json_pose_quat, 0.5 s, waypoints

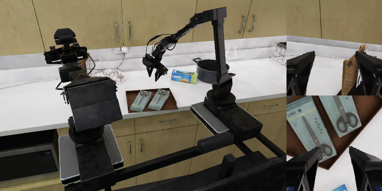R 418 -154 186, 26 11 -96, 86 43 28, 45. L 294 311 466, 100 7 5, 7 -100 -1, 65. Camera -591 313 747, 79 -32 -53, -37 -93 0
{"right": {"position": [0.418, -0.154, 0.186], "rotation": [0.085, 0.521, 0.842, 0.116], "gripper": 0.045}, "left": {"position": [0.294, 0.311, 0.466], "rotation": [0.026, -0.690, -0.020, -0.723], "gripper": 0.065}}

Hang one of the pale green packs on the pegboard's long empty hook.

{"right": {"position": [0.402, -0.121, 0.125], "rotation": [0.005, 0.346, 0.938, 0.026]}, "left": {"rotation": [0.026, -0.689, -0.020, -0.724]}}
